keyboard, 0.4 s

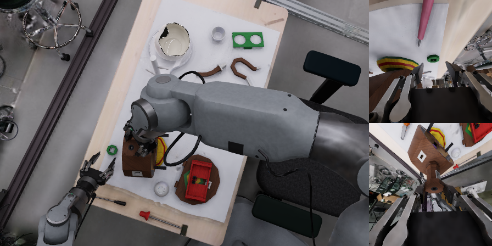R -139 749 34, -38 89 -26, 57 0 -82, 44. L -277 1000 12, 24 70 67, -94 0 34, 56. Camera 1037, 1 99 13, 100 -1 0

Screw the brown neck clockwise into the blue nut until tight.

R> e15 x44
